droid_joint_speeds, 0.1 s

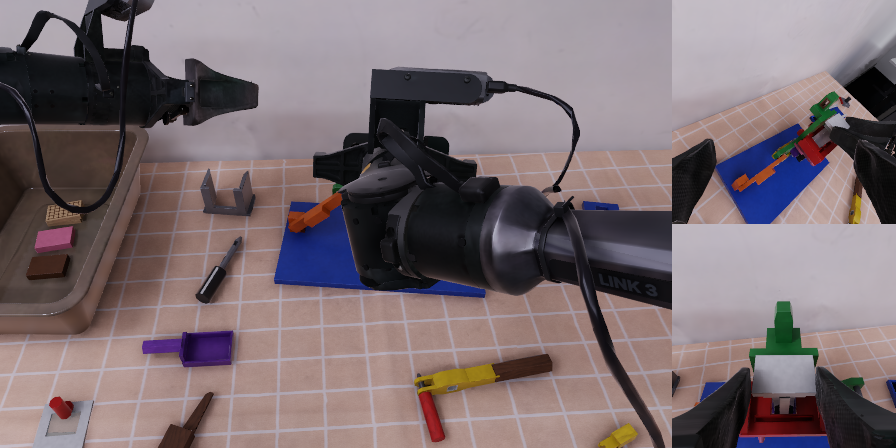R joints 49 114 -82 -77 49 104, 453 -34 180, 88 -9 -47, -11 -99 -1, 43. L joints 5 112 -85 -80 61 75, 484 137 231, 45 -82 -37, -67 -58 47, 100. Camera 14 18 543, 68 2 -73, -1 -100 -3

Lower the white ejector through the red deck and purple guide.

[0.00, 0.04, 0.05, -0.07, -0.02, 0.10, 0.67, 0.00, 0.00, 0.00, 0.00, 0.00, 0.00, 0.00]
